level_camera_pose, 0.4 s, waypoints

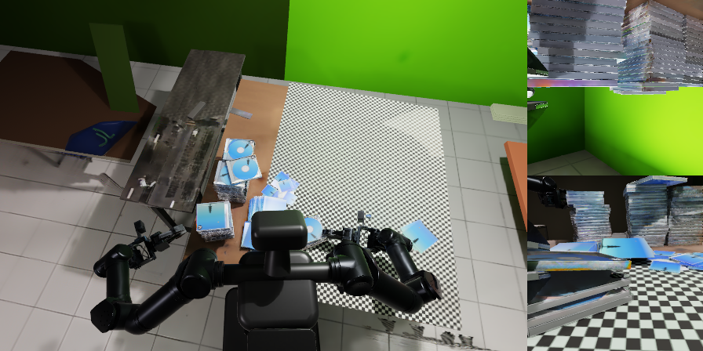R 276 1298 423, -93 29 23, 28 96 -6, 21. L -356 1176 402, 85 -1 52, 0 -100 -2, 24. Camera 1365, -1 87 49, 100 1 0
R569824356407529523528596494021 L411794351585499552500400498024

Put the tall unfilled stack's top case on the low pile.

R568826355418553521551585487031 L411795350586501552501400500025
